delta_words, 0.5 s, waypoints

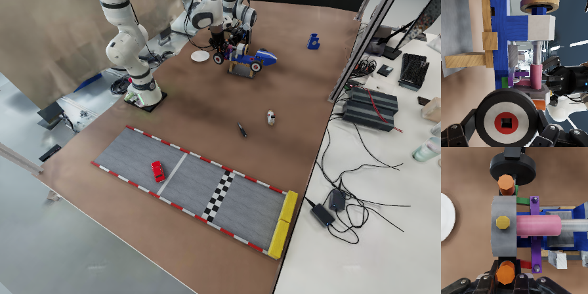R -13 729 1228, 10 96 24, 93 0 -38, 23. L 51 760 1363, -47 0 -88, 0 -100 -1, 76. Camera 869, -1 83 56, 100 2 0

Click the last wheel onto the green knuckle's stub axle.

R right 6 up 5 away 9 tipaway 1 close 23 L left 11 up 6 near 11 tipnear 3 ccw 1 tipleft 2 close 39
